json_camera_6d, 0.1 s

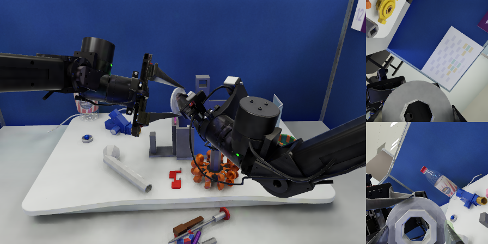R 6 -37 594, -57 -50 65, 41 52 75, 50. L -12 -43 603, 96 17 24, 15 -99 9, 60. Camera 465, 0 -88 -48
{"right": {"position": [0.006, -0.037, 0.594], "rotation": [0.716, -0.692, 0.088, 0.409, 0.518, 0.751], "gripper": 0.050}, "left": {"position": [-0.012, -0.043, 0.603], "rotation": [-0.248, 0.048, 0.968, 0.149, -0.985, 0.087], "gripper": 0.060}}

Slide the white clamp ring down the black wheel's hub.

{"right": {"position": [0.005, -0.037, 0.594], "rotation": [0.715, -0.693, 0.093, 0.404, 0.517, 0.755], "gripper": 0.045}, "left": {"position": [-0.012, -0.043, 0.603], "rotation": [-0.249, 0.047, 0.967, 0.149, -0.985, 0.087], "gripper": 0.019}}
